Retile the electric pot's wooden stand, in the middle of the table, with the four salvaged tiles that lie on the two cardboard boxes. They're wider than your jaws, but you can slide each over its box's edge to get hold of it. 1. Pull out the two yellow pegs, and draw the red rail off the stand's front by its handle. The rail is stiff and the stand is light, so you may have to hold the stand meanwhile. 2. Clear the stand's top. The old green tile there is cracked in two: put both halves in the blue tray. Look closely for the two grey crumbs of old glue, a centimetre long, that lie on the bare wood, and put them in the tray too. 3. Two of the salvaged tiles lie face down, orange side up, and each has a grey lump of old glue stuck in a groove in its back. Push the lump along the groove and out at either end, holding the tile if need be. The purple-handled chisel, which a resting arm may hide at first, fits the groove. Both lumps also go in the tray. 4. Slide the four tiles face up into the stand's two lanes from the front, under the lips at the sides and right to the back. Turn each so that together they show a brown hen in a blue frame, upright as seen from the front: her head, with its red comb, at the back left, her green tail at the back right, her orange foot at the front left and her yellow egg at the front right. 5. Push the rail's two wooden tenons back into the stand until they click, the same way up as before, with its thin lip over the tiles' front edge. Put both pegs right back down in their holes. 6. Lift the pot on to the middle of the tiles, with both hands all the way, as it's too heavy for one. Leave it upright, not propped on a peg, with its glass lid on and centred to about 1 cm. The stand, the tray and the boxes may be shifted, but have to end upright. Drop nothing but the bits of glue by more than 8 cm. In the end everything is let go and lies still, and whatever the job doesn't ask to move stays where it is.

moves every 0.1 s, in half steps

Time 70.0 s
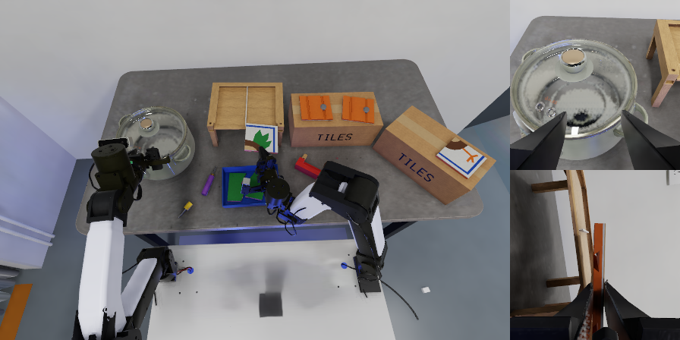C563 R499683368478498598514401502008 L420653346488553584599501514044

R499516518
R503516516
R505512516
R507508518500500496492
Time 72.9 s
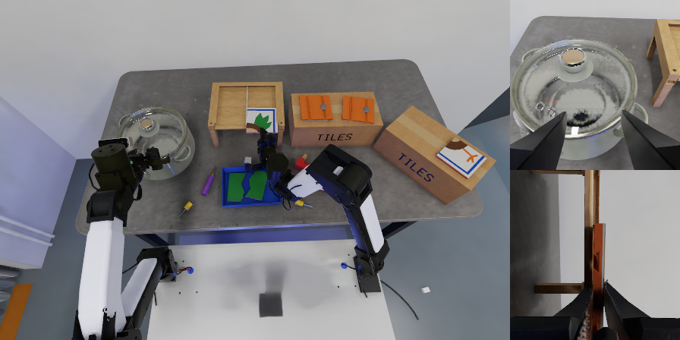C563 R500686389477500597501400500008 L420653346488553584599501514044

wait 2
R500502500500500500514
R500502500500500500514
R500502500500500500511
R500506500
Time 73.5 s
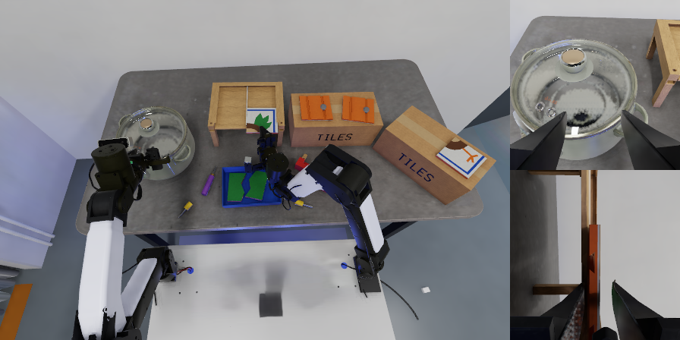C563 R500686389476499597502400499021 L420653346488553584599501514044

R500506500
R500504500
R500504500
R501504480
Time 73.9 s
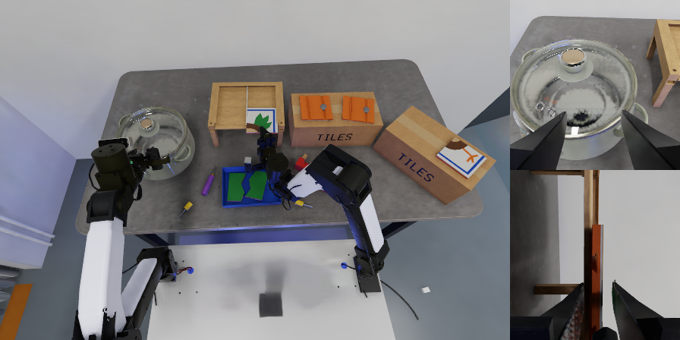C563 R500687389476499597501400500021 L420653346488553584599501514044

R500502460
R502506460490506500500
R503504474484512499500
R507514486478512497500
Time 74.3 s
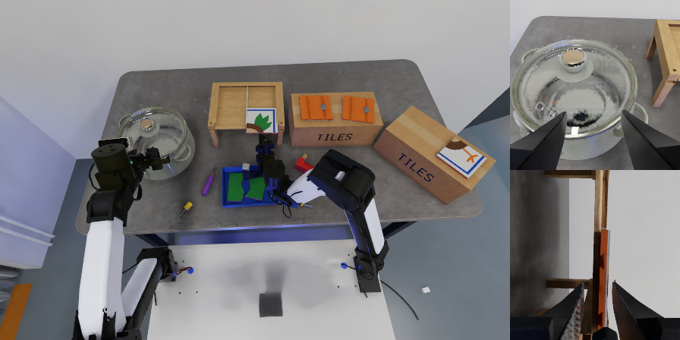C563 R499688383479505598500400505021 L420653346488553584599501514044

R506518492478512495500
R506508498488508499500
R504502498496504502500
R503496512
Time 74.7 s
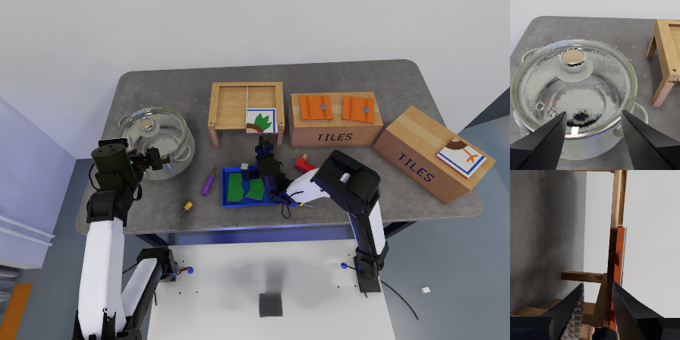C563 R500691382483514598497401514021 L420653346488553584599501514044

R503494526
R500496534
R500500536
R500500536
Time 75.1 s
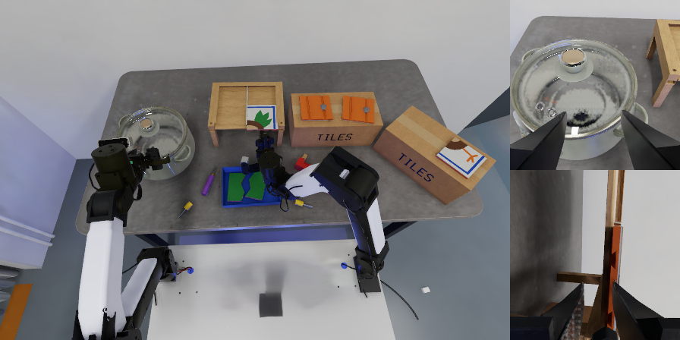C563 R500690388484514598498401514021 L420653346488553584599501514044

R500500534
R500500536
R500500540
R498500540
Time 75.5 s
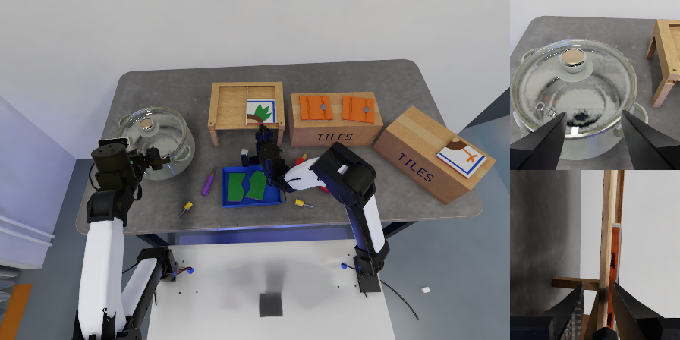C563 R500690395484514598499401514021 L420653346488553584599501514044

R500502536
R501502528
R501502520
R499500516
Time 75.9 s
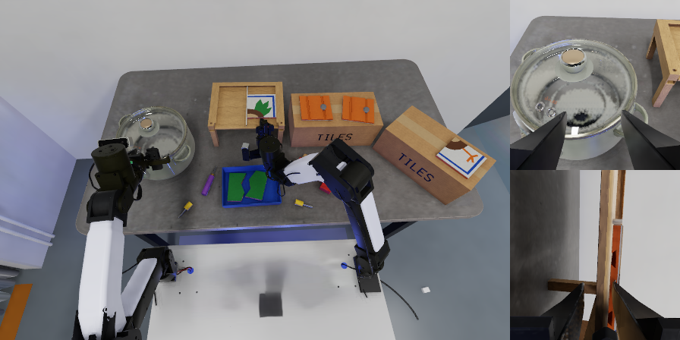C563 R501690400484514598499401514021 L420653346488553584599501514044

R499500516
R499500518
R499500518
R501502516
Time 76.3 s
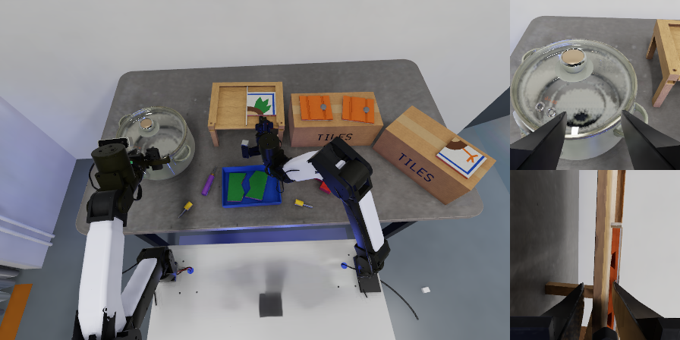C563 R500690403484514598499401514021 L420653346488553584599501514044

R501502512
R500500508
R500500504
hold
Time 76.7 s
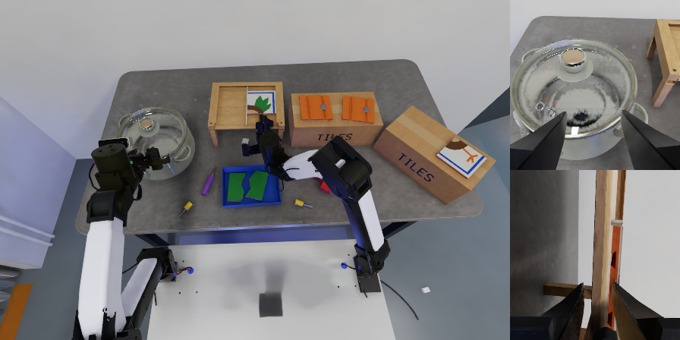C563 R500690405484514598498401514021 L420653346488553584599501514044

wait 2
R503500488
R503498476502502500500
R502498462
R500498456
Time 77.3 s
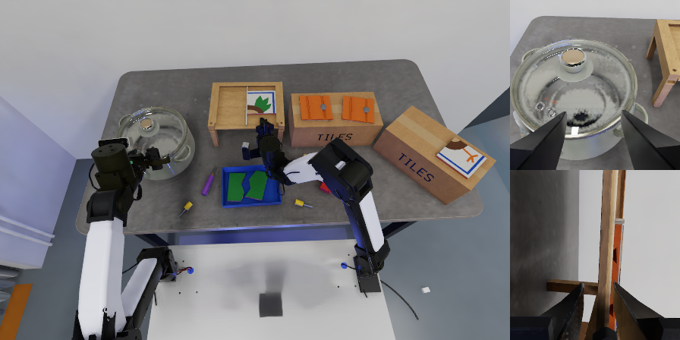C563 R501690400484513598498401513022 L420653346488553584599501514044

R500498456
R500496456
R502496456
R502498456
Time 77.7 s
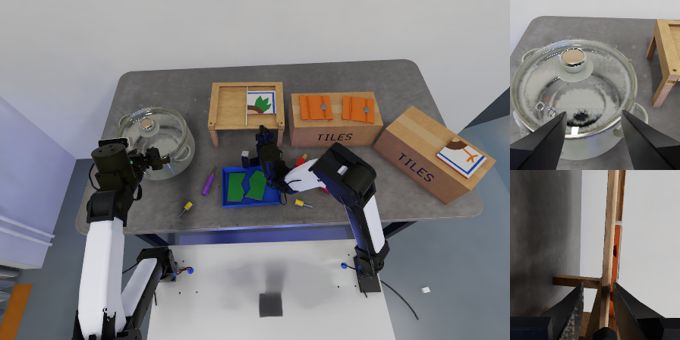C563 R500690392484513598498401513022 L420653346488553584599501514044

R504510448494502500500
R507522442490504498500
R519528437474508491500
R531534433461510486500
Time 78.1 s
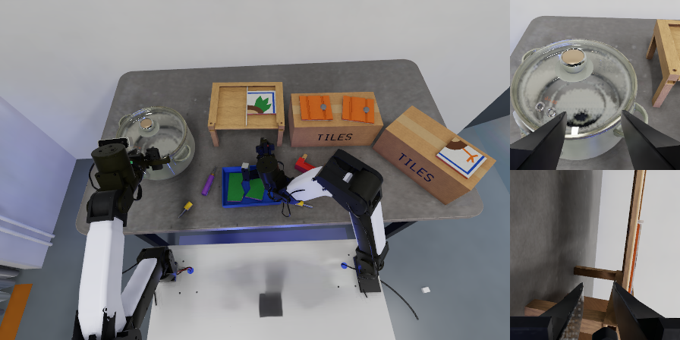C563 R502694381487525596493403524022 L420653346488553584599501514044

R552492464444522493512
R568454495434534501512
R581432514433546515515
R586446512431550523509
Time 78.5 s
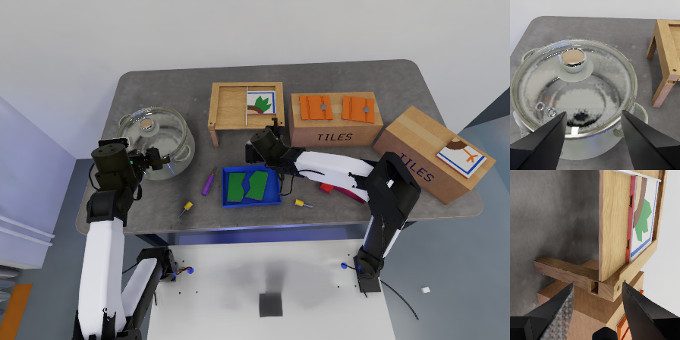C563 R513683382504558581507419558039 L420653346488553584599501514044

R580466510436556531510
R573472513444560539507
R569488515454564544506
R563490519460566546500
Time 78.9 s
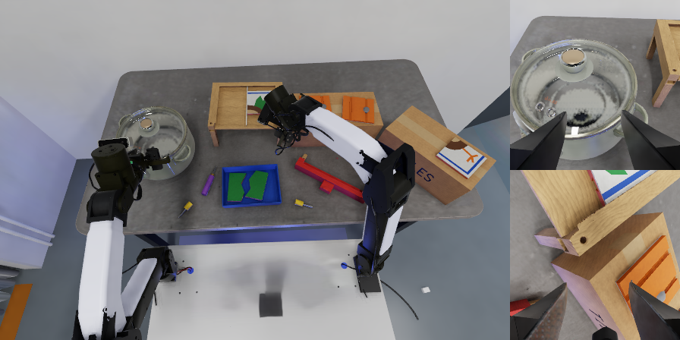C563 R525677387512581558544443570049 L420653346488553584599501514044

R559494525468570547500
R555496527472570547500
R557502531476572545500
R557504533478574545500
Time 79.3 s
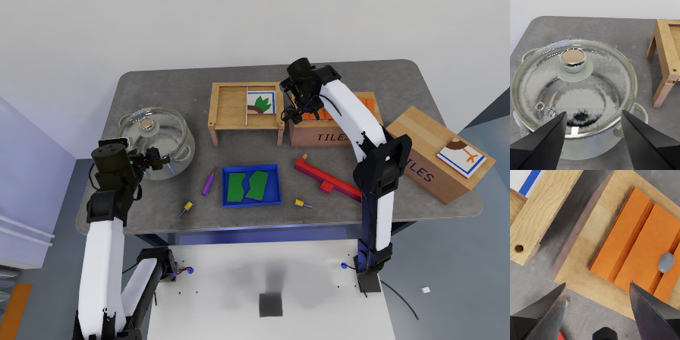C563 R537675395506593537588477542050 L420653346488553584599501514044

R554508535480570537500
R551512532484564533500
R541512526489550524500
R531508521491538518500
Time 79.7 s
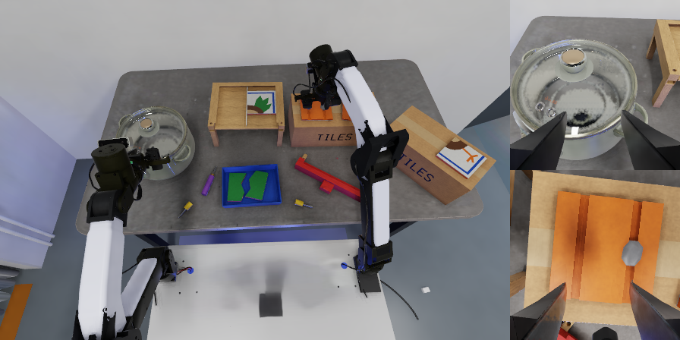C563 R547677403500596528600498506050 L420653346488553584599501514044

R516504511496520508500
R506504498496508502500
R498500496
R498500496
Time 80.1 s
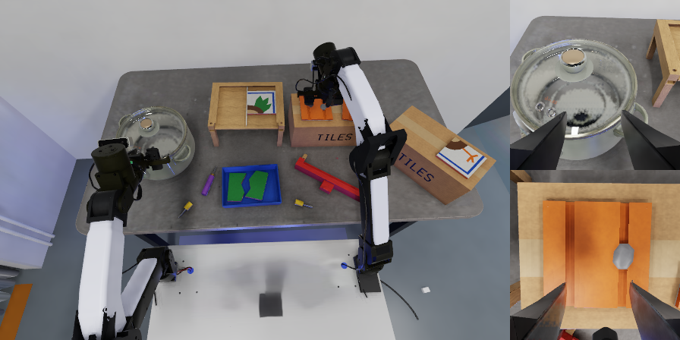C563 R548677404500596527600500500050 L420653346488553584599501514044

R498502496
hold
hold
hold
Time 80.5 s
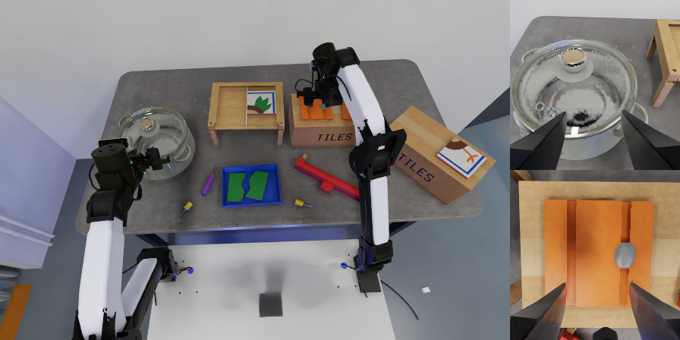C563 R548677404500596527600500500050 L420653346488553584599501514044

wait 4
R502512498
R500522498
R500518502
R498502506506500502500
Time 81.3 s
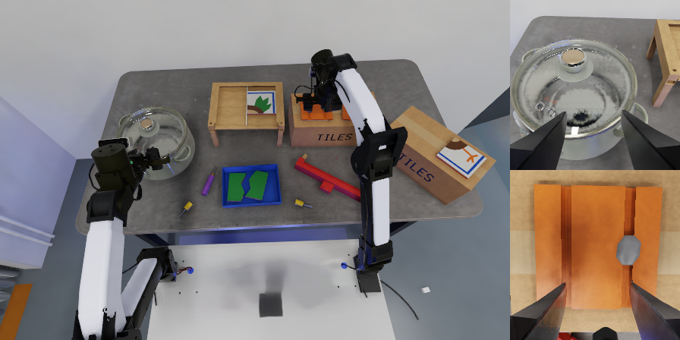C563 R548682402501597524600499500050 L420653346488553584599501514044

R498500506506500502500
R500504504
R500506504
R498500504
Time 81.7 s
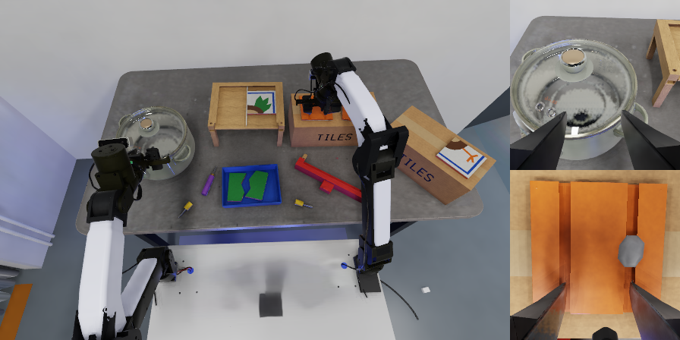C563 R548685402501597525600499500050 L420653346488553584599501514044

R498500504
R500502504
R500502504
R500502504
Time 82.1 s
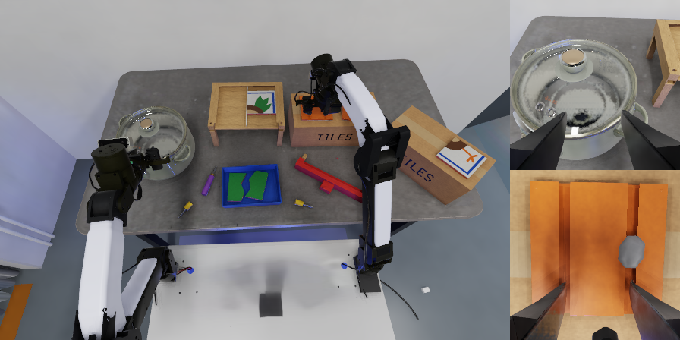C563 R548685402500597526600500500050 L420653346488553584599501514044

R498502504
R500502504500500500460
R500502504500500502460
R500502502500500502460
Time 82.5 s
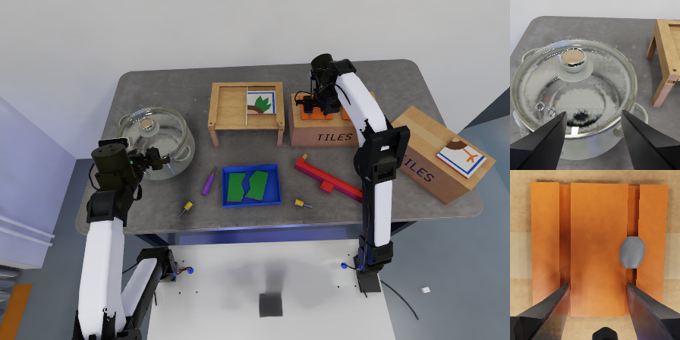C563 R548685403500597526600500500044 L420653346488553584599501514044

R498502502500500500460
R498502502500500500460
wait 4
R500494498 L512516497493516520500
R500486494498500500490 L524530493488530537500
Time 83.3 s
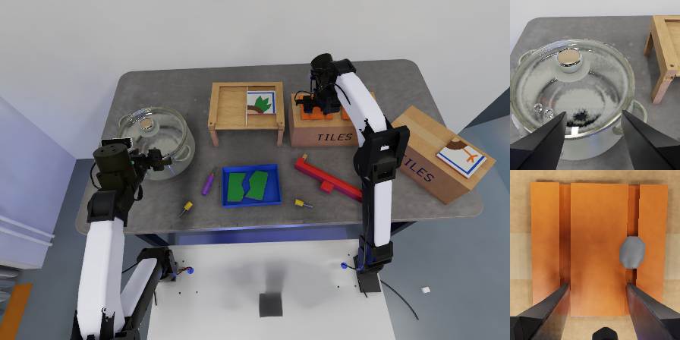C563 R548685403500597526600500500045 L422655346490554584600507507044

R502478494 L543548490482546551495
R502470492 L553558488479554557495
R498462492500502498490 L557560487483558561494
R494458492 L555560485485558561500
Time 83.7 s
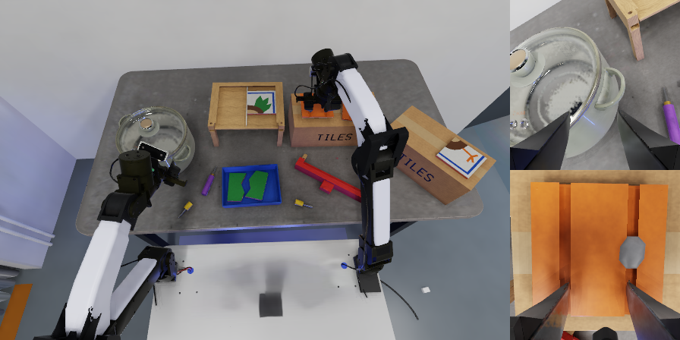C563 R547680402500597525600500499045 L433665344499561579587540470038

R477462477500506496490 L555554483491560560495
R464464464500510494490 L557552483497562558500
R434462447502516494490 L559548479505564554500
R419456438504524496490 L559542477514564553500
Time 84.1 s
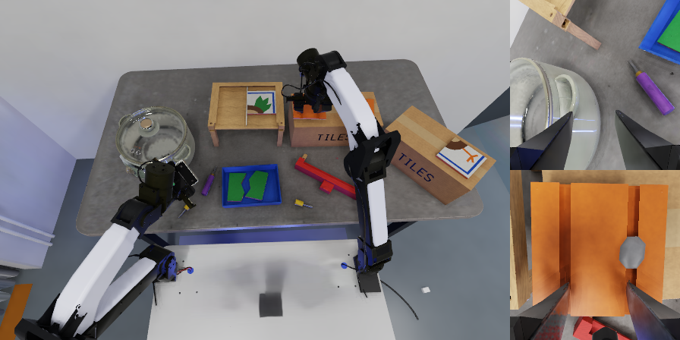C563 R537676395504597524600497493045 L444675339510564577549564441034

R403462423504524498490 L561536473524564547500
R400468417504524500490 L563532473532566544500
R404484409502530502490 L569526473540564538500
R408492408502536504490 L573520473545562532500
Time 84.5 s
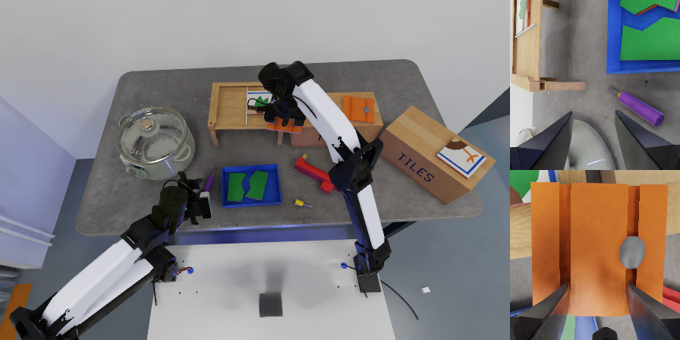C563 R515673379506597523598499479045 L457683333529552580503583445034

R414504406498538506490 L565520471543554524500
R418512404496536508490 L558522469539548518500
R416528402487538513490 L547514476534538512500
R411536400481538519490 L541502484532530507500
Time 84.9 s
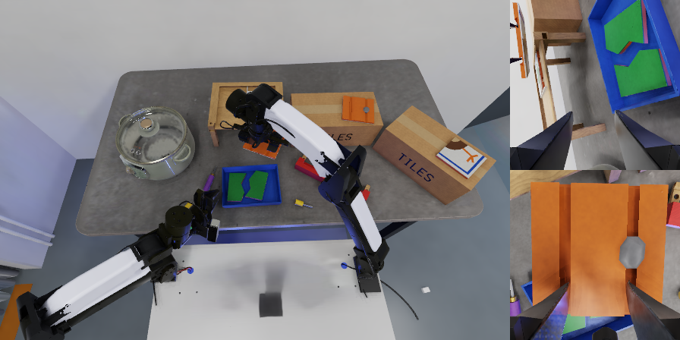C563 R497678360503599516591504459045 L467687328548538579480593468034

R412540404477536519490 L524494493520518503500
R416546404473532515490 L510494498508508500500
R432542417476530509490 L504496500
R441538425478530505490
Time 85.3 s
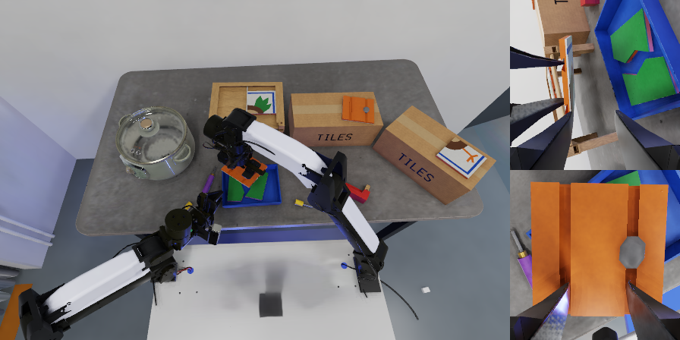C563 R480688343496600500581503442045 L469687327551534579477594475034

R460526446484526503490
R472518459488520501490
R489504479496512500490
R502500492498506498490
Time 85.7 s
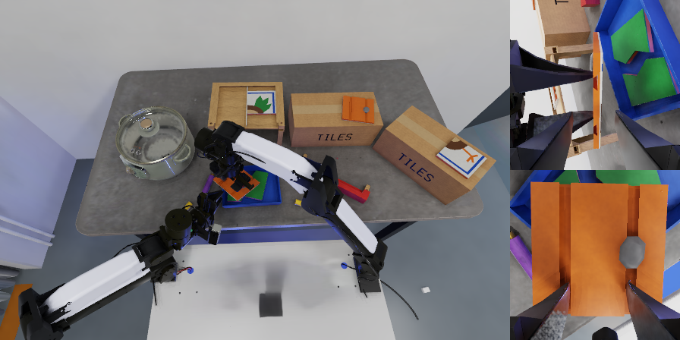C563 R474692336493600493574501433045 L469687327552534579477594475034

R508494498
R510492498
R508490498
R508490498
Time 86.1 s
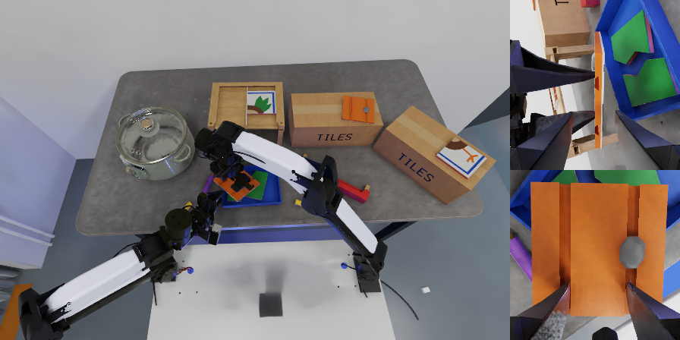C563 R475692336494600493574500433045 L469687327552533579477594475034

R506492498
R504492500
R504494502
R502496502
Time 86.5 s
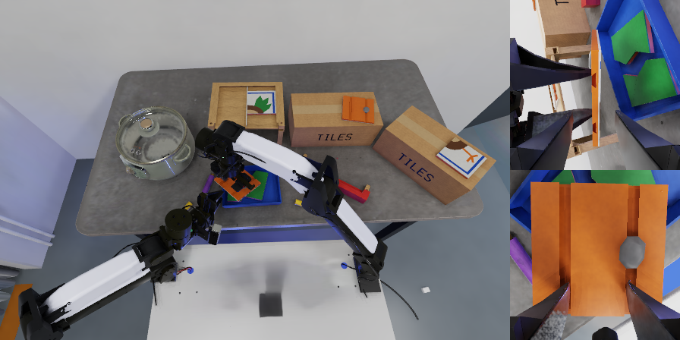C563 R475691336494600493574500433045 L469686327552533579477594475034

hold
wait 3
L507506512
L515512525
L511506521
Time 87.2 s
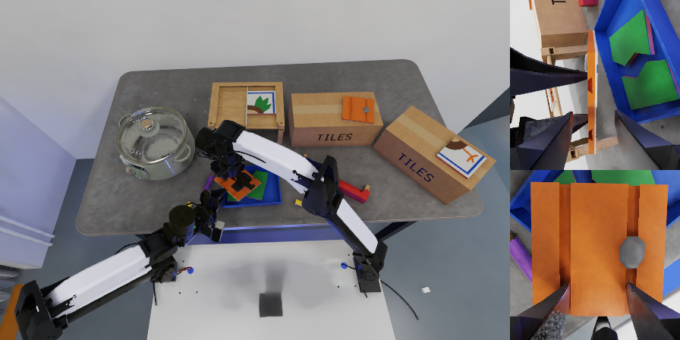C563 R475691336494600493574500433045 L471688330552535578477594473034

L511504517504500500500
L509508516
L507508516
L505504512
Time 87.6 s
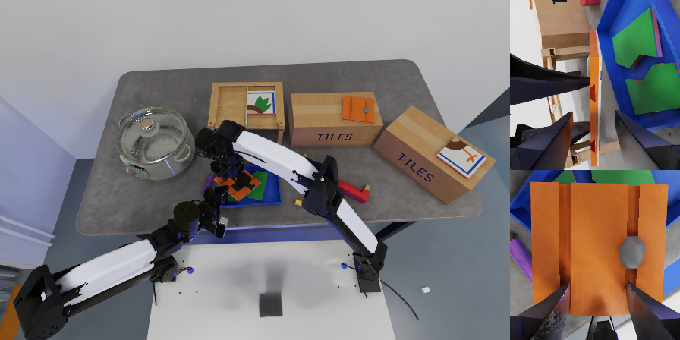C563 R475691336494600493574500433045 L473689333552534579478594474034

L506506510
L505506512
L505506512
L505504514
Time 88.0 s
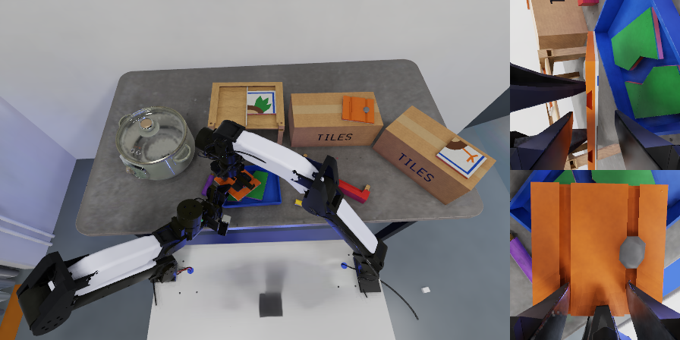C563 R475691336494600493574500433045 L474691335552535578477594474034

L504500510
L500498504
hold
L498502500500500502467
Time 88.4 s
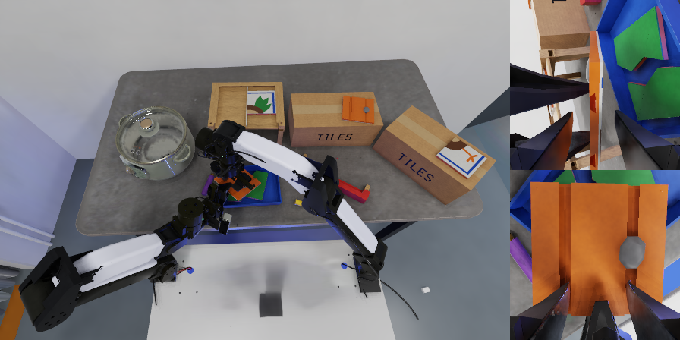C563 R475691336494600493574500433045 L475690336552534579478594474027

L498504500500500504467
L498504500500500504481
L498502500500500502493
L498502500500500502493
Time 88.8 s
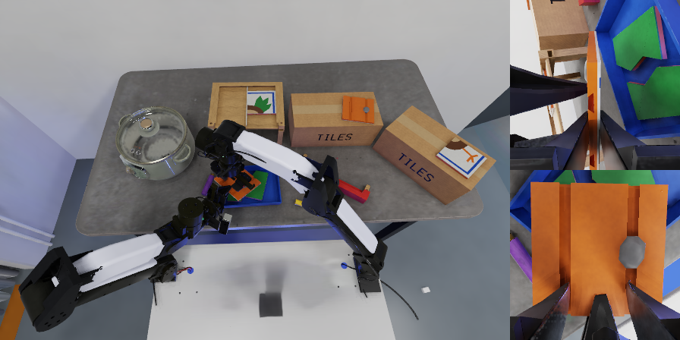C563 R475691336494600493574500433045 L475690336552534579477594475008

L498504500500500502493
hold
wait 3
R500500498500500500514
R500500498500500500506
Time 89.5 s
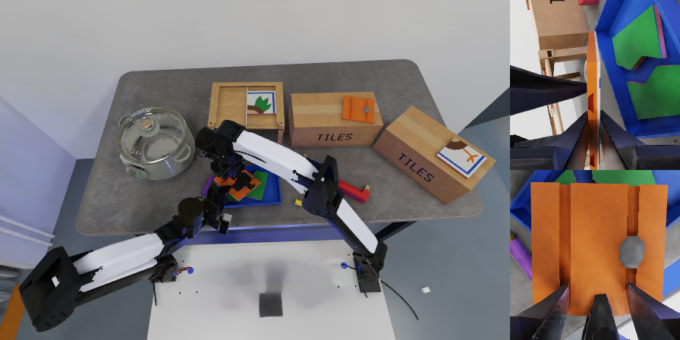C563 R475691336494600493574500433045 L475690336552534579476594475008

hold
L502494502
L502492502
L502492502
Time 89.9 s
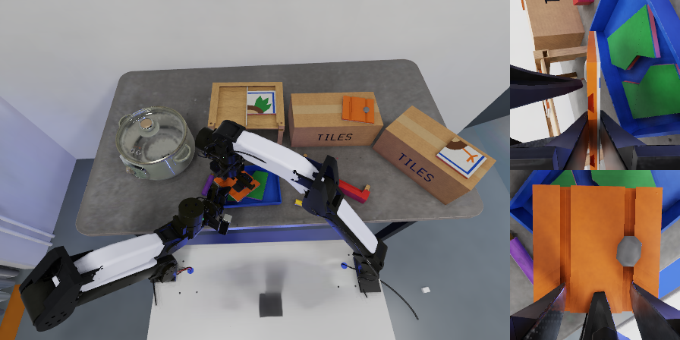C563 R476691336494600493574500433050 L475691335551536578475593474008

L502492502
L502494502
hold
hold
hold
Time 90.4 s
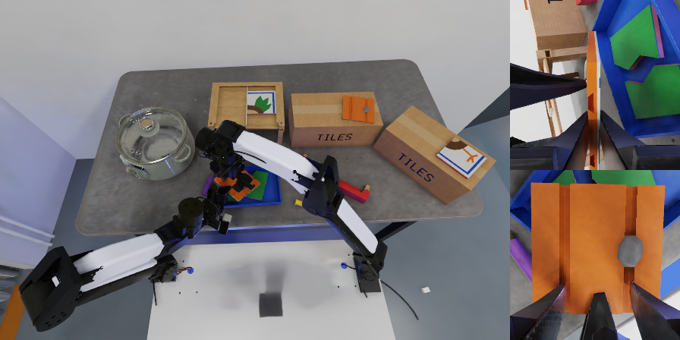C563 R475691336494600494574500433050 L475691336551535578476594474008

hold
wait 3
R506506508
R511512517500500502500
R517514525
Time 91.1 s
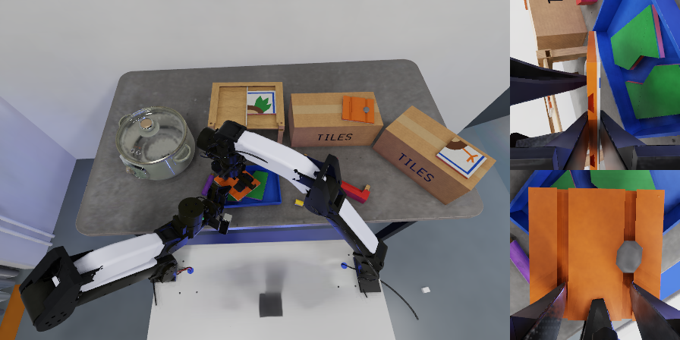C563 R476692337494600494574500433050 L475691336551535578476594474008

R521514529
R521516529
R523516531
R525516531
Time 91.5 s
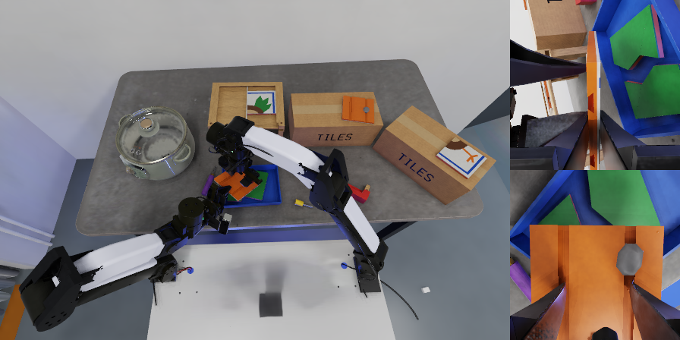C563 R481695343493600493573500432050 L475691336551535578476593474008

R525516531
R515510521
R511508517
R511508517
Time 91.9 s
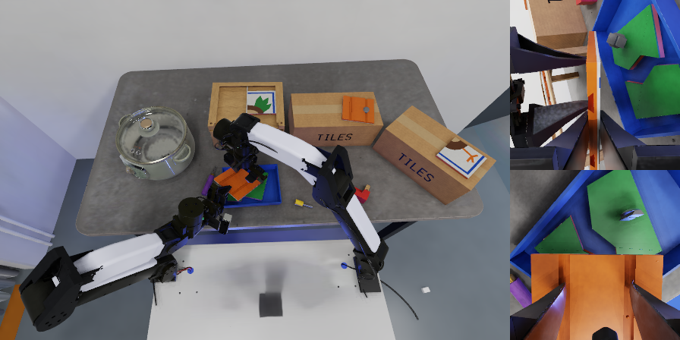C563 R484697346493600493574501432050 L475691336551535578476594474008

R515510519
R509508512
R508506510
R506506510
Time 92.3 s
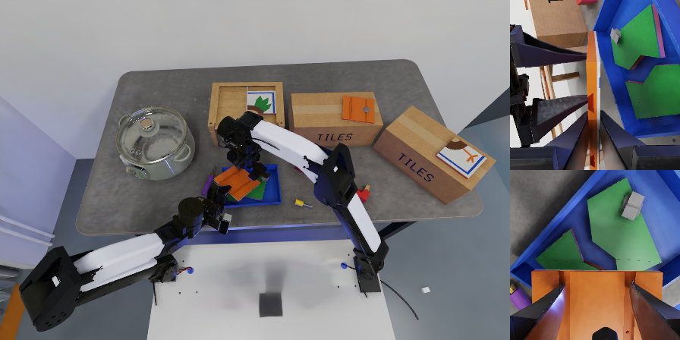C563 R486698349493600493573501432050 L475691336551535578476594474008

R509508512
R509508512
R509508512
R506506506
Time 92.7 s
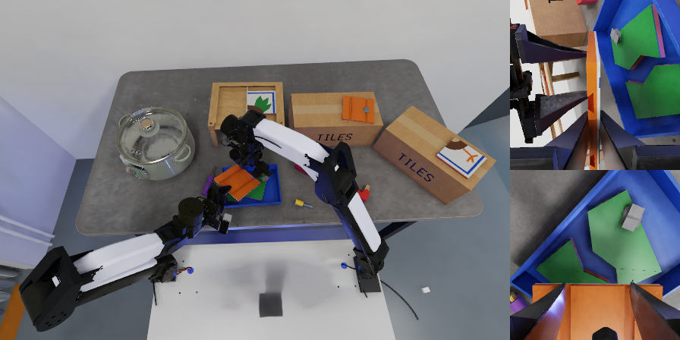C563 R488699351493600494573501432050 L475691336551535578476594474008

R502504504
hold
hold
R494482496
R490462490
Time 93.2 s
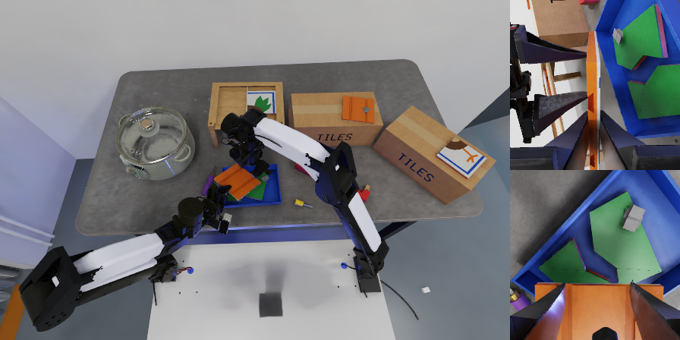C563 R488698351493600494574501432050 L475690336552534579476594475008

R477462469 L498504498
R466476452 L498506498
R462488448 L498508498
R464494454 L498508498
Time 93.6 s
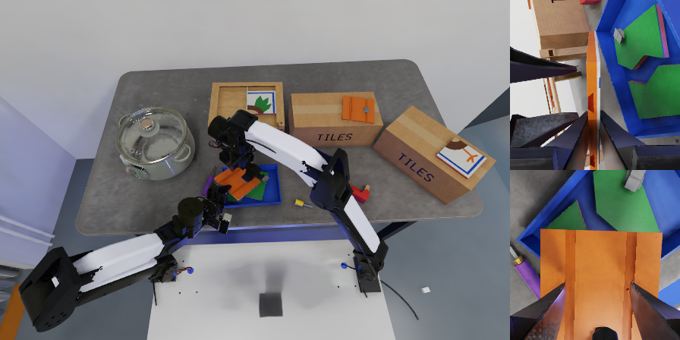C563 R481691344492599494575502434050 L475690336552534579477594475008

R481512475 L498506498
R494530490 L500504498
R510532510
R519520527
